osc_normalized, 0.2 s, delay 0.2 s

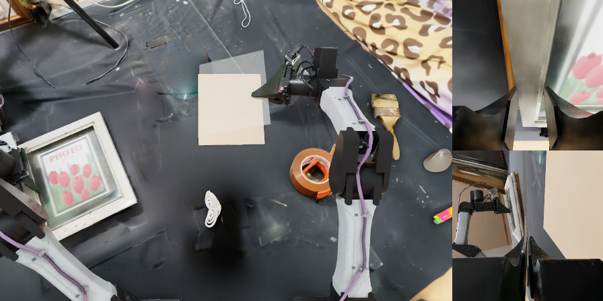R 560 -74 101, 29 91 -28, -2 -29 -96, 2. L 300 537 47, -6 -5 -100, 45 -89 1, 31. Camera 64 22 827, 40 -1 -91, -2 -100 0

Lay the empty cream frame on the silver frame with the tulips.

[0.003, 0.002, -0.057, -0.001, 0.002, -0.006, 1.00, 0.000, 0.000, -0.012, 0.000, 0.000, 0.000, 0.85]
